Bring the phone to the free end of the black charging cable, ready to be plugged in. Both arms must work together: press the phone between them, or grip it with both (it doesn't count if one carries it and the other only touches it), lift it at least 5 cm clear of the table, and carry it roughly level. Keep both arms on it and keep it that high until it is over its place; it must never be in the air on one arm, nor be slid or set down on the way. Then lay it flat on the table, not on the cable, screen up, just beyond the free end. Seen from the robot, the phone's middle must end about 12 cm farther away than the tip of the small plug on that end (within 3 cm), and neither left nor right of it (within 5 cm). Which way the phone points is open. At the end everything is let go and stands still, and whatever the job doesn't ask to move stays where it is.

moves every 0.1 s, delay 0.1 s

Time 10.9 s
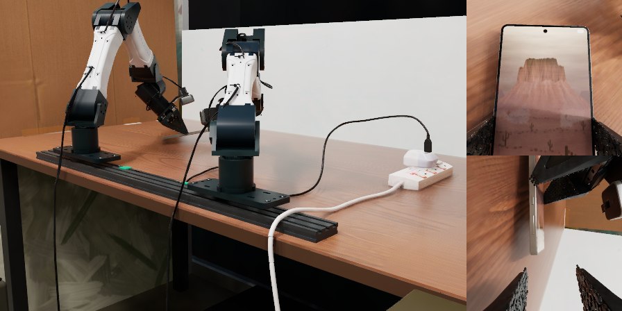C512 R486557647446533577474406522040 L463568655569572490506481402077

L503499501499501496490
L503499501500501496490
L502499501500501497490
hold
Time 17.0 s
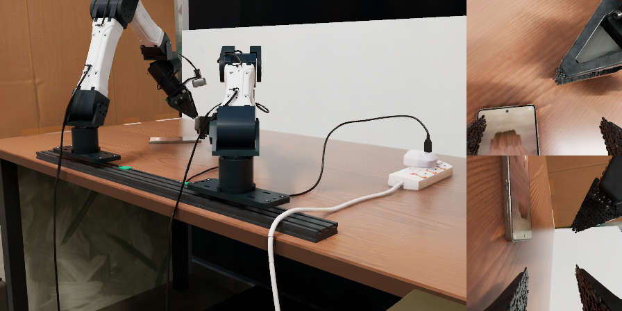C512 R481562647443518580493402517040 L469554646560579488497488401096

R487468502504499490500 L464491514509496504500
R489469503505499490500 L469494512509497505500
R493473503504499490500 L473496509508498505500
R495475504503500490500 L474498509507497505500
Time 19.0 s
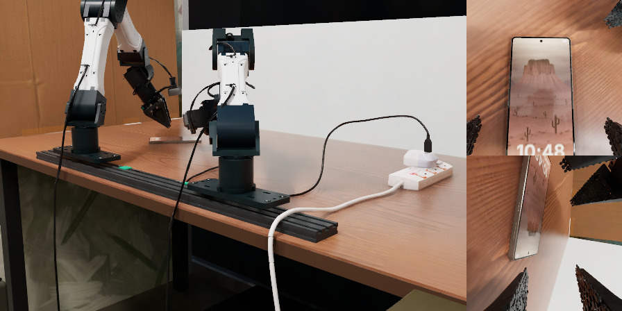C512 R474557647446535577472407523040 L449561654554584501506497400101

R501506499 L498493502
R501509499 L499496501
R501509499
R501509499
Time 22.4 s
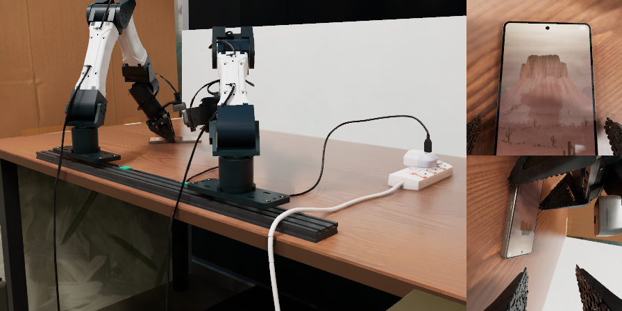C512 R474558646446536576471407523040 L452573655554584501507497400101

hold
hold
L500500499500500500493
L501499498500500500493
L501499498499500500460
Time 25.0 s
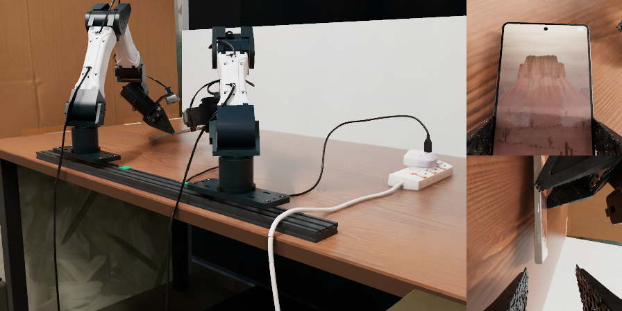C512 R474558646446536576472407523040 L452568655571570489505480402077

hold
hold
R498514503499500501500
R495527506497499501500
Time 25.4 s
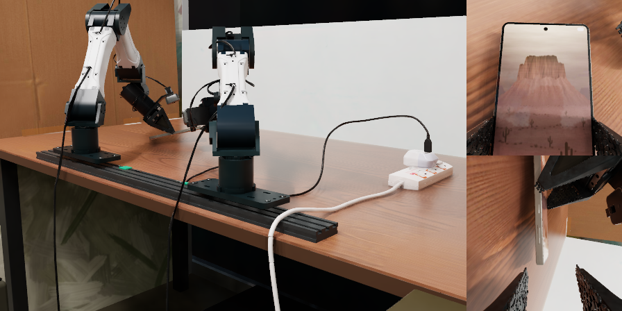C512 R474558646446535576472407523040 L453568655572569489505480402077

R495533506496499502500
R490524512498499501500
R485506518
R483492521504499501500
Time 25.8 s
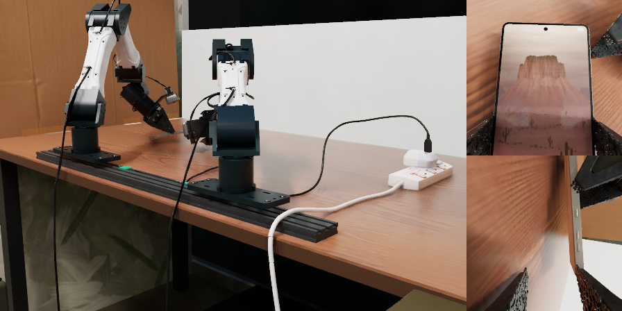C512 R473568648446538575472408527040 L453568655572569489505480402077

R486489516504499501500
R490494513
R493499512
R493500511501501501500
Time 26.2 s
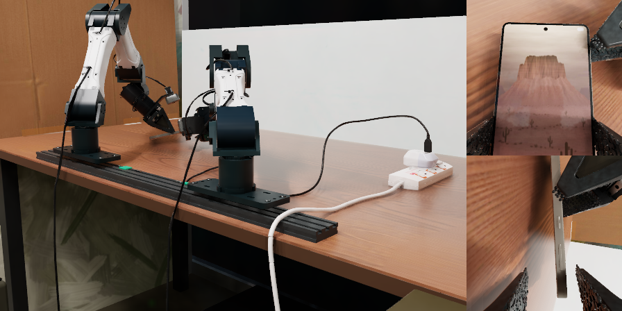C512 R469565653445535575473407524040 L453568655572569489505480402077

R492499510
R491498510
R491497510
R493497510
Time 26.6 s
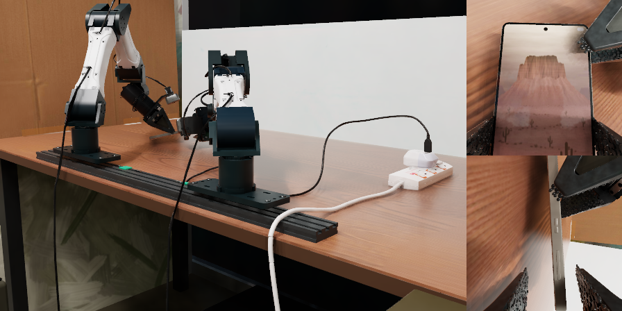C512 R468566655445535576474406523040 L453568655572569489505480402077

R494498507
R496499505
R496500503
R496500503
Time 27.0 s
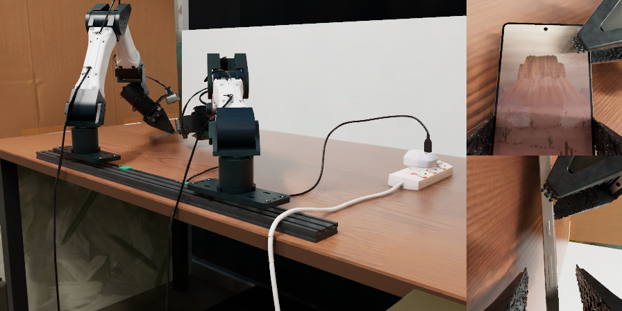C512 R467565657445534576474406523040 L453568655572569489505480402077

R497500502
R497500502
R497501502
R498501501
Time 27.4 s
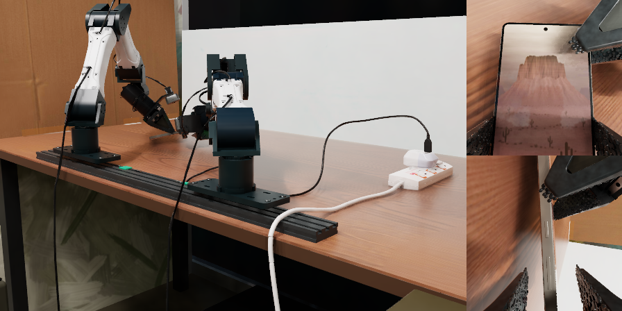C512 R466565657445534576474406523040 L453568655572569489505480402077

hold
hold
hold
R500499500501500500476
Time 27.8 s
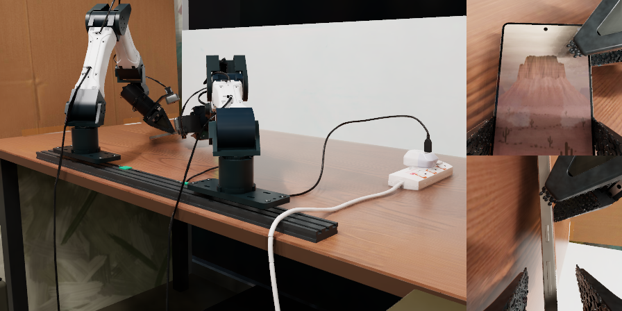C512 R466565657445534576474406523040 L453568655572569489505480402077

R500499500502500501476
R500500500502500501473
R500502499501499501484
R500500499500499501492
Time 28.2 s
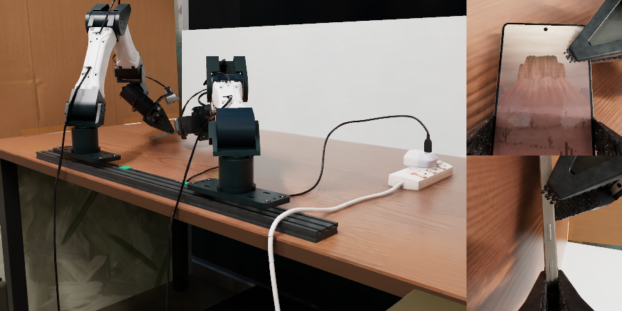C512 R466565658445533577474406522009 L453568655572568489505479402077

R500499499500499501492
R500499499500499501492
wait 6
R498500499
R498499499
R501490500502500501492 L504485501503501500490
R503481502504500503492 L508469503507501499490
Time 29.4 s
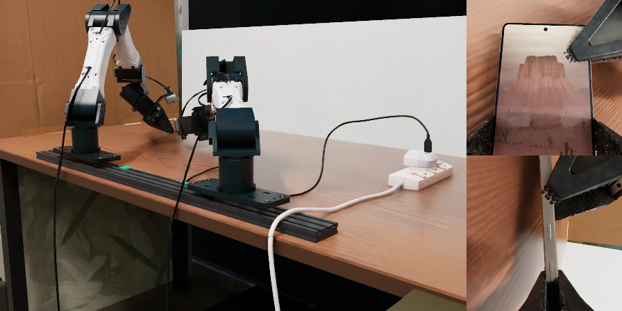C512 R466565658445532577474406521009 L453568655572568489505479402077

R505470502506500505492 L507462504509501502490
R505458503508501507492 L507455504510501505490
R506451503509501508492 L507446504512501506490
R506446502510501507493 L506441504513501507490
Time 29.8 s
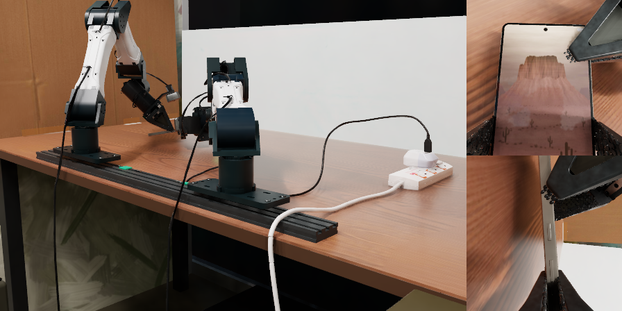C512 R465563657441525577483403519009 L452564655566574490507481402077

R510444498510503506493 L511438501514502505490
R515444494510504505493 L516439497514504505490
R523453485509507503493 L523451486511506503490
R528462478508508501493 L528464477509508502490
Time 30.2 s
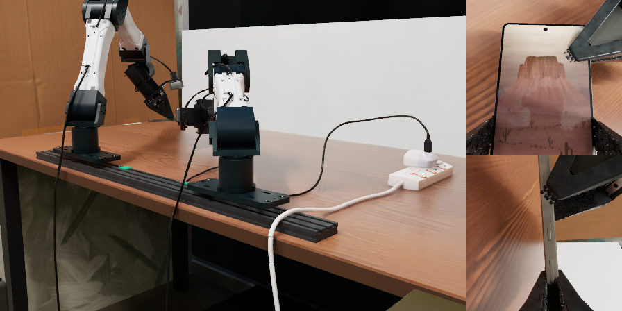C512 R466555655441516579492401514009 L453556652559580493507486401077

R529470476507508500493 L528474473507508501490
R530475475506509499493 L528479471506508500490
R532476474507510498493 L530480471508509499490
R531474477508510496493 L529478475508509498490
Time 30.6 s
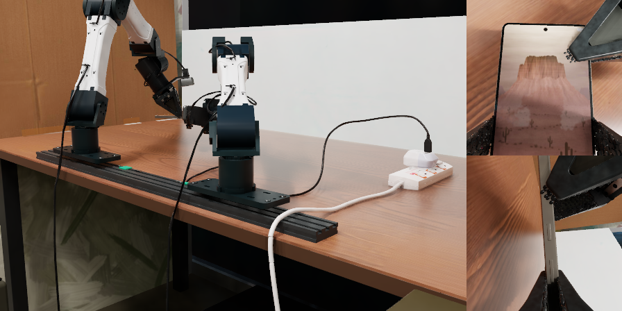C512 R474554645446512583499401514008 L460554643555583489500486401077

R531473477508510496493 L530477475508509497490
R532473476507510495493 L531477474508509497490
R530475477507510495493 L529478476508509496490
R531475476507510494493 L530477476508509496490
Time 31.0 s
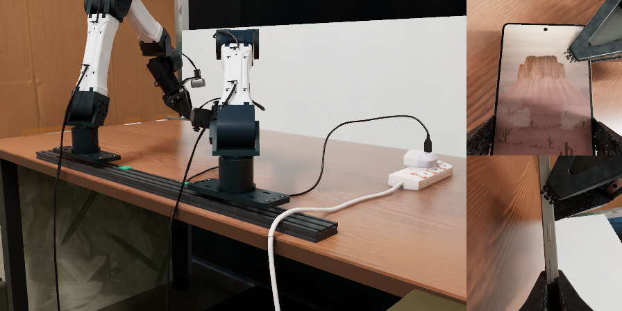C512 R482554634453511587501401513008 L469554634553584485493487401077

R532476475506510494493 L530478475508509496490
R530476477506510494493 L529478477508509496490
R531477476506510494493 L529478476508509496490
R532477474506511494493 L530479475508509496490
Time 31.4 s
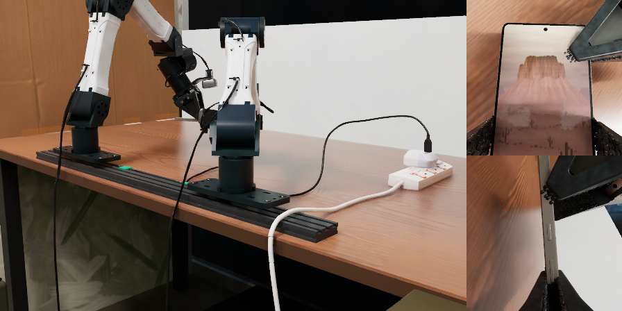C512 R491554624460512591501401514008 L477553625551584480485486402077

R530478476506510494493 L528479477508509496490
R530479475506510494493 L529481477507509496490
R531479474505510493493 L530482476507509495490
R530479475505509493493 L529483477506508495490
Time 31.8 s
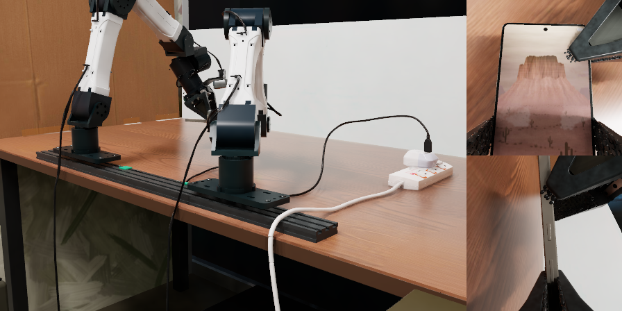C512 R499553614468512594502401514008 L486553616550583476476486404077

R530479475504509492493 L531482478506508494490
R531480473503510492493 L534482478505509494490
R530480475503510492493 L534482481505509493490
R531481474503510492493 L536482480505509493490
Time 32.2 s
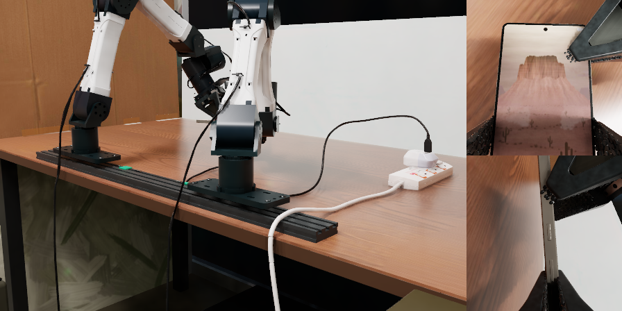C512 R509552603476514596502401515008 L495552606549582470468485407077

R533483473502511491493 L538484478504510493490
R531484474502510491493 L535485479504509493490
R531485474502510491493 L536486479504509492490
R532488472501510491493 L536488477503509493490
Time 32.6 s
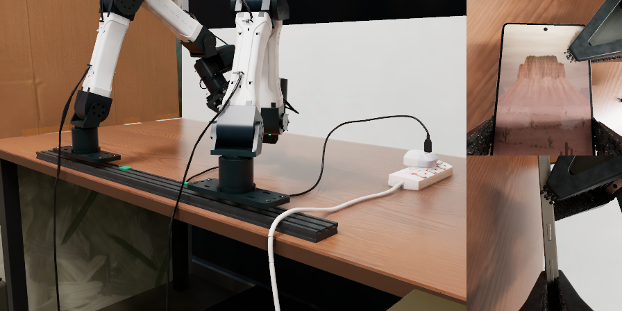C512 R516551594483517597501402517008 L503552598548580465461484409077

R530489474501510492493 L535489478503509493490
R525503480498508492493 L525502482501507494490
R519514487496506492493 L516512487499505494490
R514517491495505492493 L510516490498504495490
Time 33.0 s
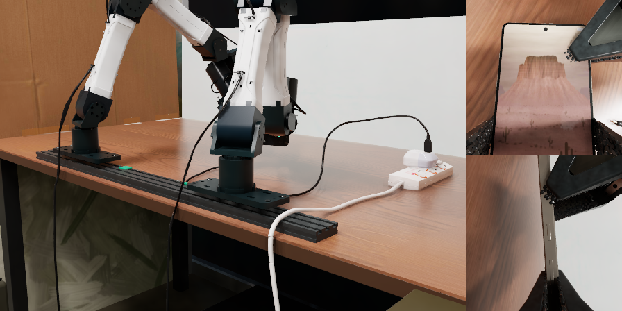C512 R524552585491520597499402520008 L511554590548578459454482413077

R508519498495503493493 L504520495497502496490
R506516503495503493493 L503519499497501495490
R506513506496502492493 L502517502497501495490
R507508508498503492493 L502512503498501495490
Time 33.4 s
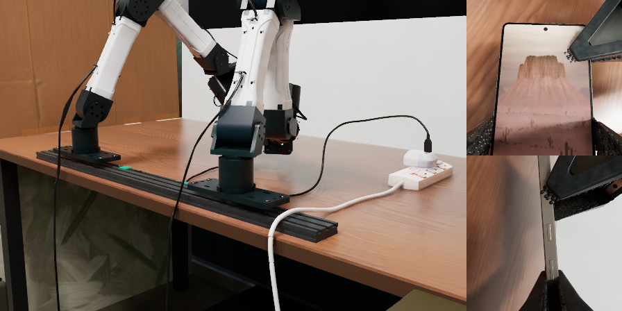C512 R525559583493527596497404527008 L512561588549573453452478415077

R507505509499503492493 L503508504500501495490
R507503508499502492493 L503506504500501495490
R507503508499503493493 L503505504501501495490
R507503507499502493493 L503505504501501495490
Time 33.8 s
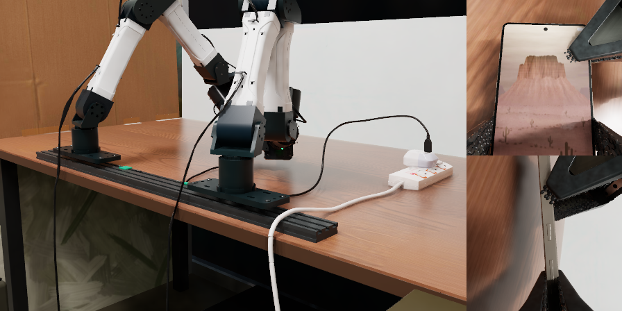C512 R525563582494531595495405531008 L513565588551570450452476416077

R506504507499502493493 L503505505501501496490
R506505507498502494493 L503505505501501496490
R506502507499502494493 L503502505502501496490
R505501507499502494493 L503501505502501496490
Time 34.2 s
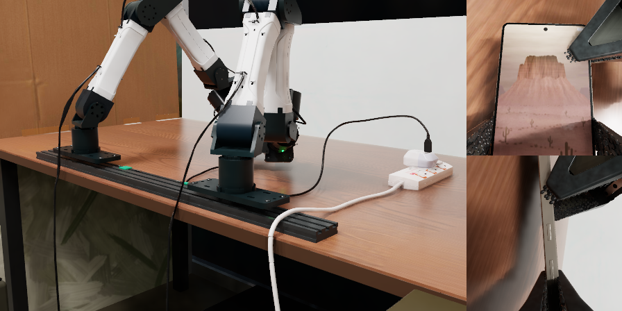C512 R526565582495533594493406532008 L513567588552568449451475417077

R505501505499502495493 L502501504502501497490
R505501505499502495493 L502501504502501497490
R504501505499502495493 L502501503502501497490
R504501505499502495493 L502501503502501497490
R504501504499502495493 L501501503502501498490
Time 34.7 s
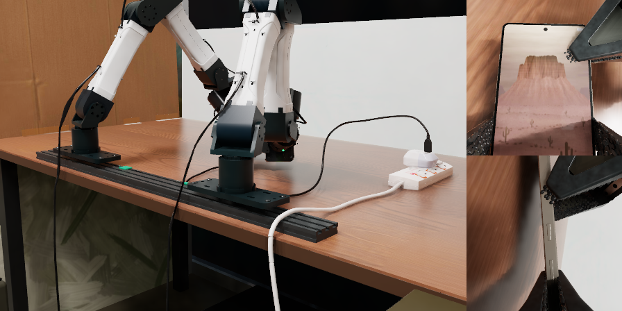C512 R526565583495533594492406532008 L514567588553568449451475416077

R503502503499502496493 L501502501502501498490
R503502501499502497493
R503502500499502498493
R502502499 L500502500
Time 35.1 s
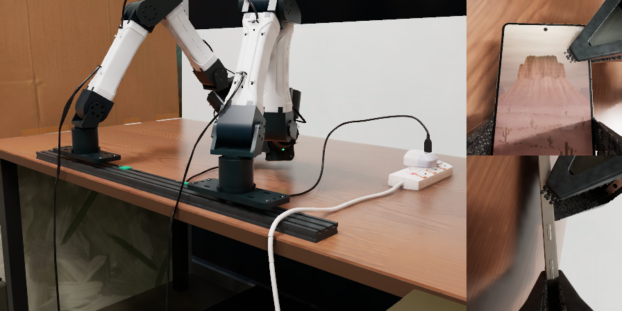C512 R526564584495533594490406532008 L514567589554567449450477416077

R502502499 L500502500
R502502499500502498525 L500502500
R503502499500502498525 L500502499
R503501499500501499516 L499501499
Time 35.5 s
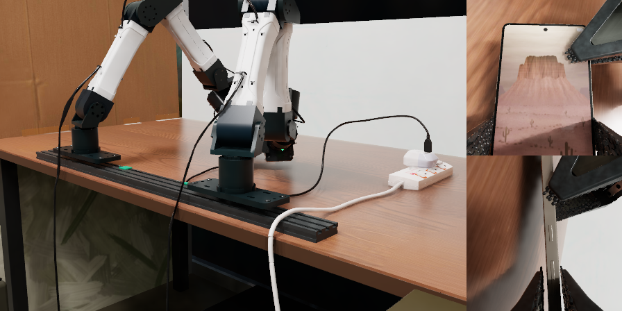C512 R526565584497534594489406533024 L514568590554568451450479416077

R503500498 L499500497
R501500498 L499500496
L499500496
R500495487 L499500496
R502489474 L499500496
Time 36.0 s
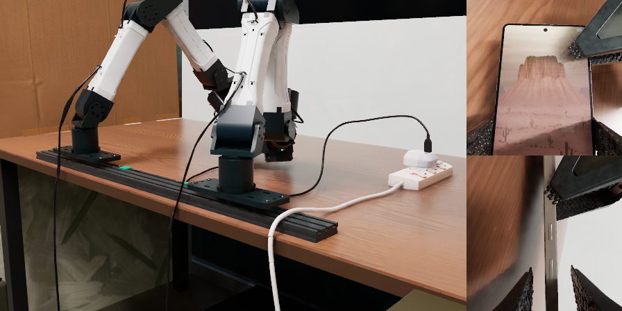C512 R527565584498534594488407534032 L514568590554568451450480416077

R501483467 L499500496
R501474472504499499500 L499499496
R499478483504498499500 L498499496497500500490
R498478487504498499500 L501498494502500501490
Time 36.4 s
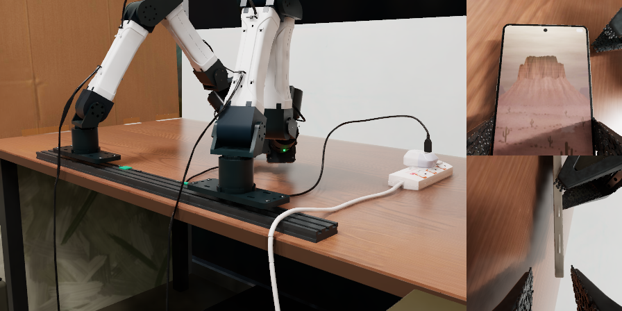C512 R528564574500537593491407536032 L514568590554569452450480416077

R498477489503497499500 L503498493506500502490
R498478490503498499500 L503497493507500502490
R498477495504498499500 L501499493508500503490
R497481497503498500500 L500500494508499503490
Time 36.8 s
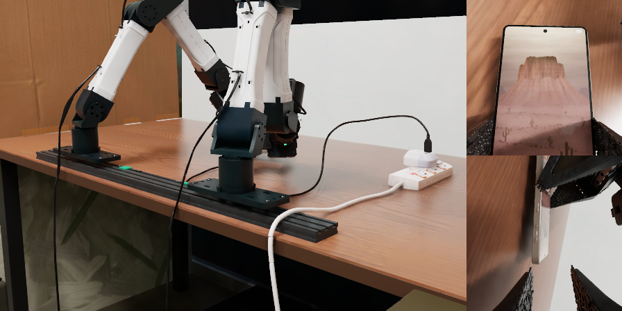C512 R527559571499536593490407536032 L515570590552574457450486415077

R498482497503498500500 L499501494508499503490
R499483498503498499500 L498500495506499502490
R499485498503498499500 L498500495505499503490
R498485499503498499500 L497502496504499503490
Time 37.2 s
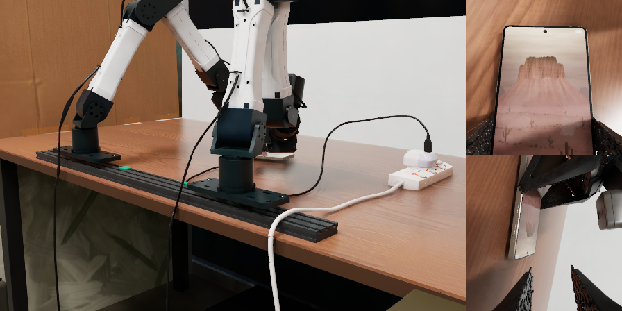C512 R527557570499536593490407536032 L515572590550579464450493414077

R498484500503498500500 L496503496505499504490
R499485500503498500500 L496502496503499503490
R499486500503498499500 L496501496502499503490
R499488501503498499500 L495501496501499503490
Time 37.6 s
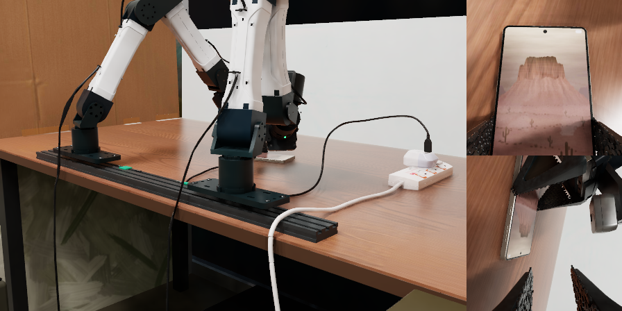C512 R527556570498536593490407536032 L515573590549581467450496414077

R500488501503498499500 L495501496501499503490
R500488501504498499500 L495501496501499503490
R500487501504498499500 L495501496501499503490
R500489502503499499500 L495501496501499503490
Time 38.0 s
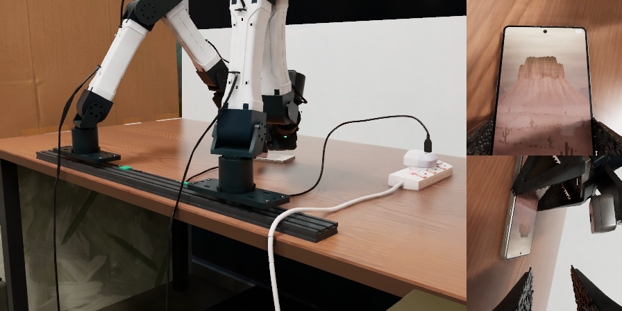C512 R527555570498536593490407536032 L515573590549581468450496414077

R499492501 L495501496501499503490
R500497501 L495501496500499503490
L495501496500499503490
L495501496500499503490
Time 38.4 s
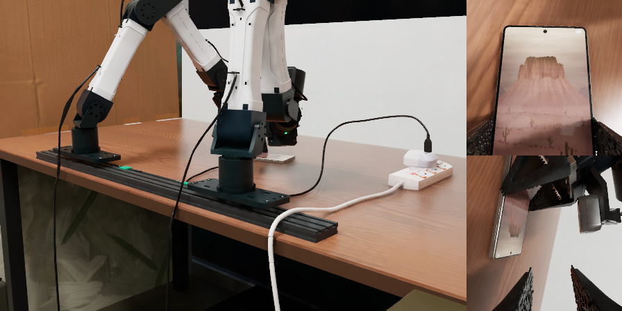C512 R527553570497534594489406533032 L515573590549581468450496414077

L495501496500499503490
L496500496
L496500497
L496500497
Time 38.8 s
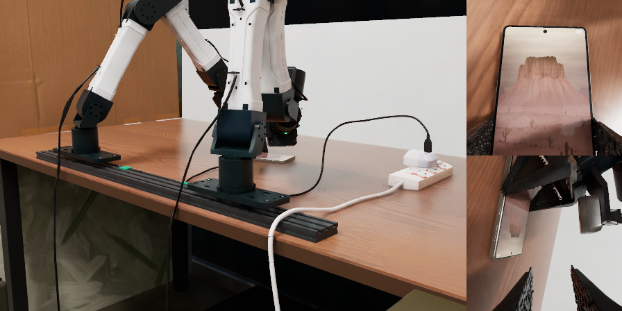C512 R527553570497534594489406533032 L515573590549581468450497414077

L499499499500499501507
L502499501499500499500
L502499501499500499525
L502498502499500499525
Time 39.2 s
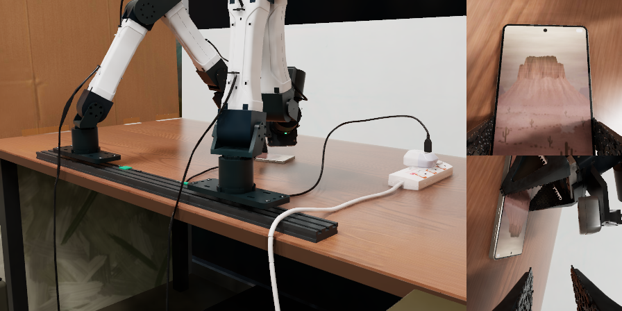C512 R527553570497534594489406533032 L515573590549582470450497413083

L501499501499501499513
L502499501
L502499502
L502499502
L508488504499501496500
L513477505500501494500
L508465508500501494500
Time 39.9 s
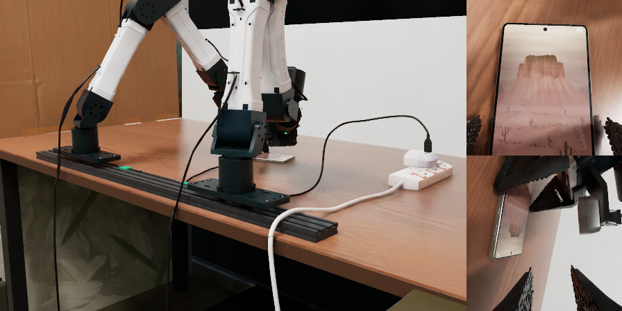C512 R527553570497534594489406533032 L515573589548582469450497413101

L502455511500500495500
L496446511500500494500
L495439513502501492500
L504446513503502489500
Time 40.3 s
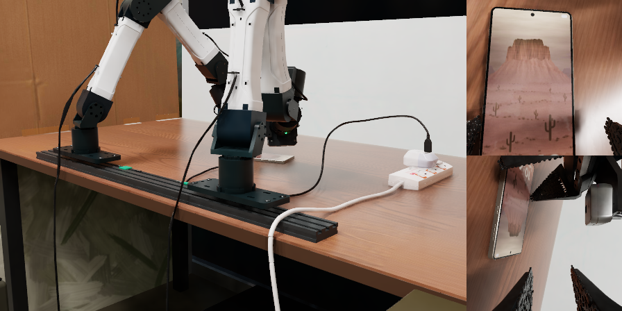C512 R527553570497534594489406533032 L508569589541585466452489413101

L513456511504502487500
L516467508503502488500
L514471506502501490500
L514471506502501490500
